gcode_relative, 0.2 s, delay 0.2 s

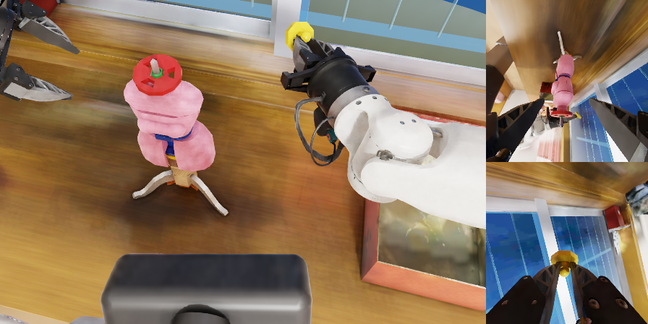R 512 -110 332, 92 35 -18, -30 92 25, 17. L 426 237 359, 8 -68 -73, 99 11 1, 82. Camera 0 -25 854, 49 2 -87, 2 -100 -1

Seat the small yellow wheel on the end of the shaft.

T1 G91 G1 X-2.0 Y11.0 Z6.0 A-1.3 B-1.6 C3.7 S0.0
T2 G91 G1 X0.0 Y0.0 Z0.0 A0.0 B0.0 C0.0 S82.4
